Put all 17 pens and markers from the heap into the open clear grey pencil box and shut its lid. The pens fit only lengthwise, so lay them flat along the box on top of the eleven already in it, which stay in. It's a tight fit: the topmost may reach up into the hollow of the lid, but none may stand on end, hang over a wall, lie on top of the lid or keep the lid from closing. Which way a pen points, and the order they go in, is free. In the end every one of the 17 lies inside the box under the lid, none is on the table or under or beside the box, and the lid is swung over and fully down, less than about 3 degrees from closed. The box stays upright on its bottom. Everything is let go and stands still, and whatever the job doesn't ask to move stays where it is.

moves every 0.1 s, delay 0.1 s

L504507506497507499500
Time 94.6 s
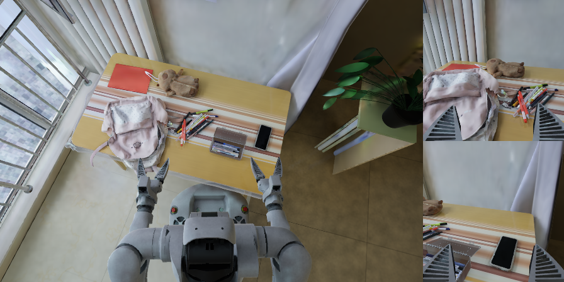C570 R568769327500537593600500500119e549716166 L437768324498537593600499502119e435713163

L508513512493513498500
L513513517492516497500
L514511519492516497500
L514512521491515498500
L515514522490515499500
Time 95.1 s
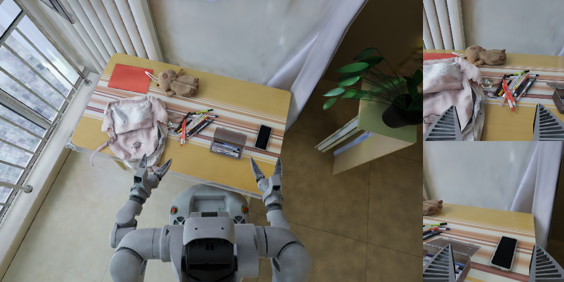C570 R568769327500537593600500500119e549716166 L441775330520549584598494480119e423726174

L514512524490515500491
L512511524489514502491
L512510525488512504480e452518586
L513509526487511505485e444494590
L510509527488510509477
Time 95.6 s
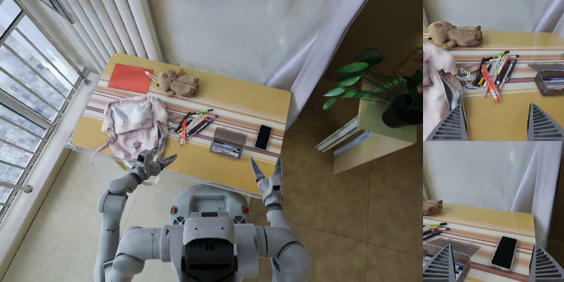C570 R568769327500537593600500500119e549716166 L450783339539566565590486460096e400739208

L506510528487510512485e440441598
L504510529486509515476e453432607
L499508533486508517485e470429613
L493502539488507519478e488432612
L488495544491505520486e503437605
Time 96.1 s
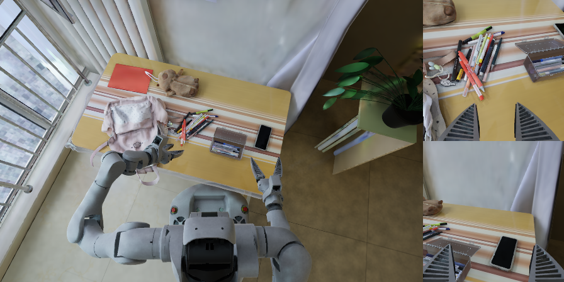C570 R568769327500537593600500500119e549716166 L461793346537585537583487447051e382720253

L493491546493506520479e516439600
L497490546493507520487e528435599
L501489547493509520495e540427598
L504487550493510521500e554419595
L504487550493511520500e565415586
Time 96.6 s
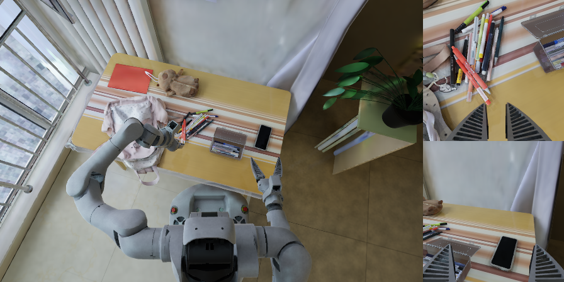C570 R568769327500537593600500500119e549716166 L464797353522595521579495439029e389701286

L504485547494510517500e570419570
L501482547497508515500e567431551
L505480541499506509500e556450532
L510486527500505504500
L508495514498504503500
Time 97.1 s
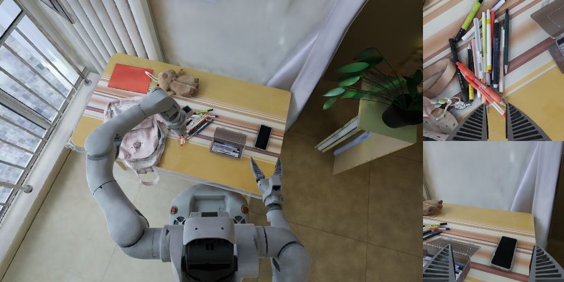C570 R568769327500537593600500500119e549716166 L467796368504600507570502429029e415676313

L505501506497503502500e527486508
L504500507498502502500
L505497510499502502500
L504500506498502502500
L502501504498502502500e525487503
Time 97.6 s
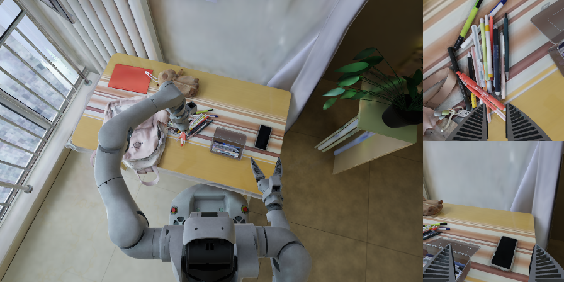C570 R568769327500537593600500500119e549716166 L468797371501600502567501426029e426671316

L501501504e522485502
L506494508
L504496504
hold
hold
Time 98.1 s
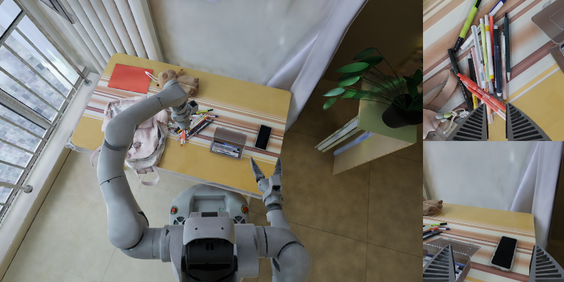C570 R568769327500537593600500500119e549716166 L468797372499600501566501425029e433668317

hold
L504508501
L506516502
L504514500
L503512501500499500493e515500502
L504512502500499500493e518499501
L509506507
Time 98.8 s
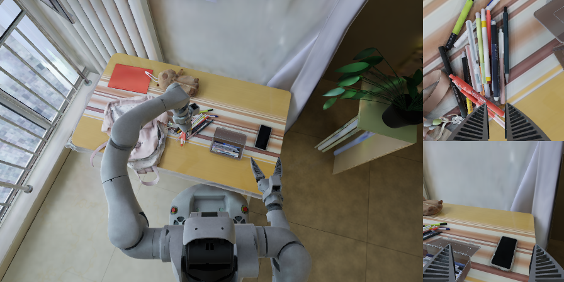C570 R568769327500537593600500500119e549716166 L470804371500600500567500426024e437670318

L508507503
L505508500500499500500
L503508500e512501500
L502507500e514499500
L505502504
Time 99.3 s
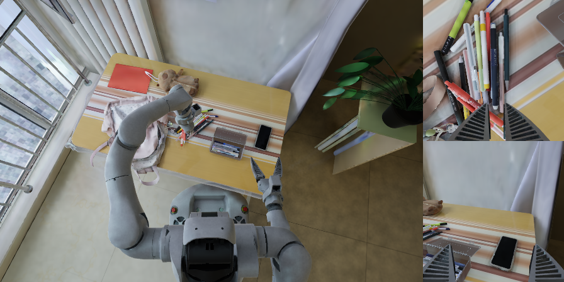C570 R568769327500537593600500500119e549716166 L472807372500600500568501427022e442671319

L505502503
L503504501500499500500
L501504500
L500502499
hold
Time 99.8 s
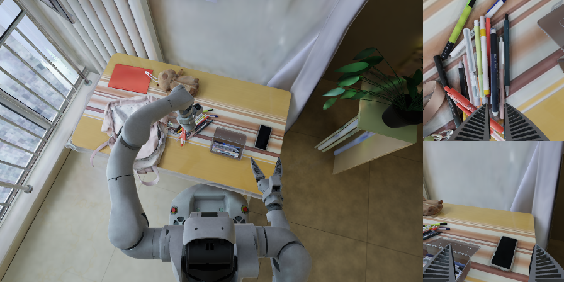C570 R568769327500537593600500500119e549716166 L474808374500600501568501427022e445671319

Le505499500
L500503499
L502503501
L501505500
L500507499
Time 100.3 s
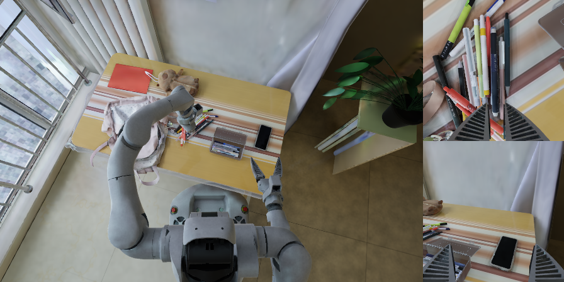C570 R568769327500537593600500500119e549716166 L474809374500600501568501427022e446671319

L499508499
L497507499
L497507500
L497507500
L498507500
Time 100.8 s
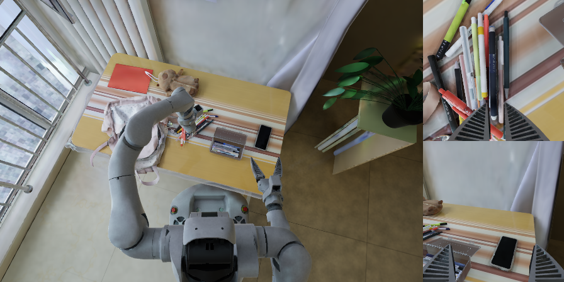C570 R568769327500537593600500500119e549716166 L474812373500600501569501427022e446673319

L498507500e509502500
L498507500e509502500
L502501502
hold
hold
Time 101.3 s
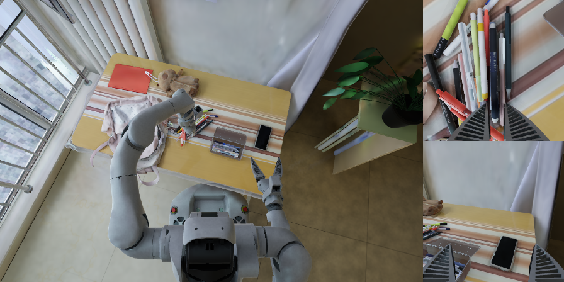C570 R568769327500537593600500500119e549716166 L474814373500600501568501427022e448674319

hold
L500501499499500500485
L500501500499500500485
L498501501500500500495
L497501500
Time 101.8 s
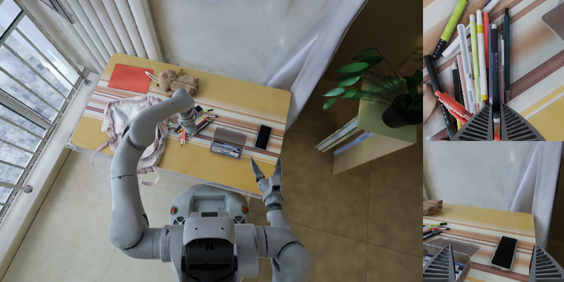C570 R568769327500537593600500500119e549716166 L475814373501600501569500427010e449674319

L497501500
L498501500
L498496500500500501490
L498491500500500501490
L499484499500500501491
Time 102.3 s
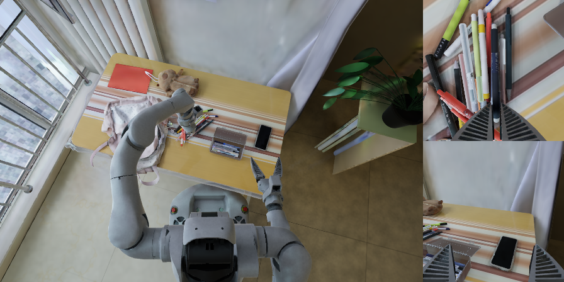C570 R568769327500537593600500500119e549716166 L474813374500600501568501427010e448672319

L500480499
L500476500
L500473500
L501483500
L500494500
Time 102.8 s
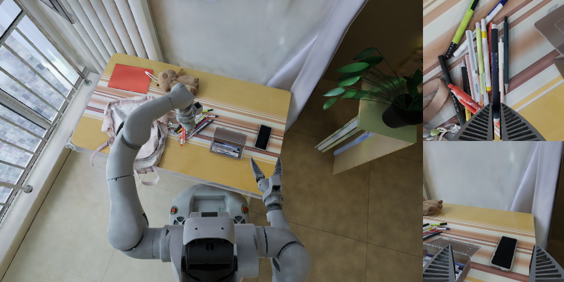C570 R568769327500537593600500500119e549716166 L474804374499600501568501427010e447667318

hold
hold
L510499493499507499491
L519499488499514499491
L524499487500518500491
L523499487500519500491
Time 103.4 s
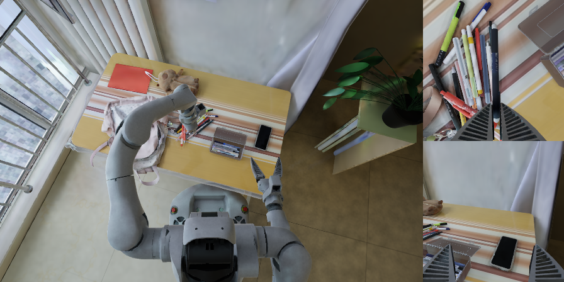C570 R568769327500537593600500500119e549716166 L478803371500600501559500419010e448664317

L523499486500519500491
L522499487500519500491
L523499486500520500491
L523499486500520500491
L523499486500520500491
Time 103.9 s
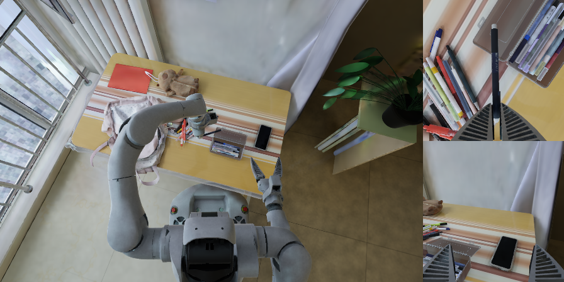C570 R568769327500537593600500500119e549716166 L489802364500600501529501404010e452661316

L522499487500519500491
L522499486500519500491e507497498
L522500486500520500491e506498498
L523501484499520499491
L523500484499520500491
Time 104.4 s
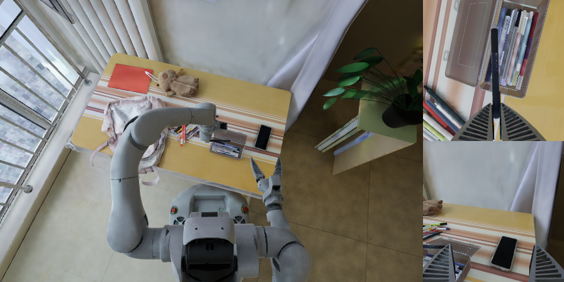C570 R568769327500537593600500500119e549716166 L500802358501600501494501400010e457658315

L526502483500516500491
L530505481500513500491
L519504488500508500491
L507508495500503500491
L500512500
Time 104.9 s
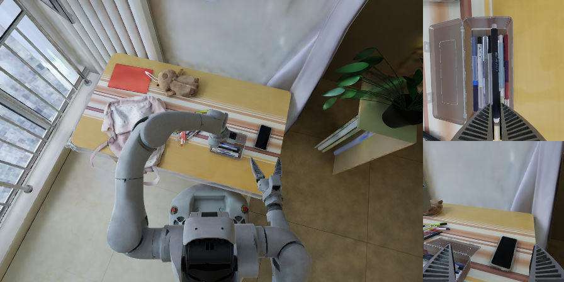C570 R568769327500537593600500500119e549716166 L511803351502600501473501404010e463659313

L500515500
L500516501
L500512501
L500508501e499510503
L499504502500500501514e498507502
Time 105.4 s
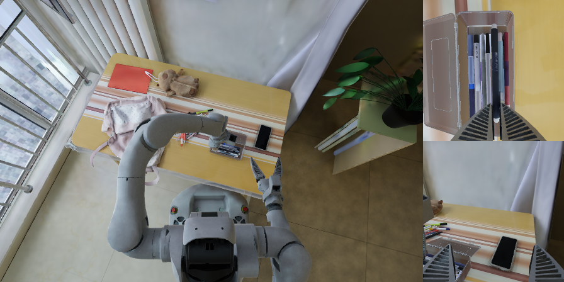C570 R568769327500537593600500500119e549716166 L512809351502600501473501404010e464663314

L498502501499500501509
L499501501500500500508
hold
hold
hold
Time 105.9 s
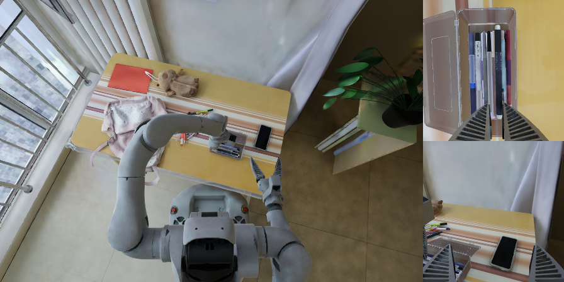C570 R568769327500537593600500500119e549716166 L511810351502600501473501404018e463664315

L500494500
L500488500
L499479500
L499473500
L499482501
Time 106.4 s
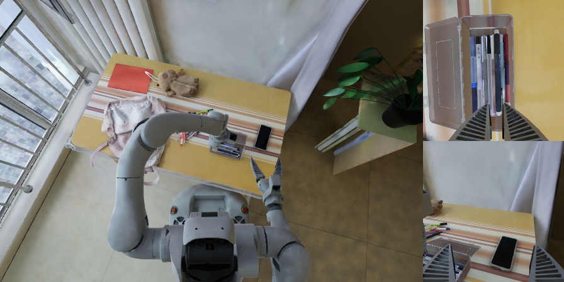C570 R568769327500537593600500500119e549716166 L512804351502600501472501404018e462661314

L498493501
L498499498
L499500498
hold
hold
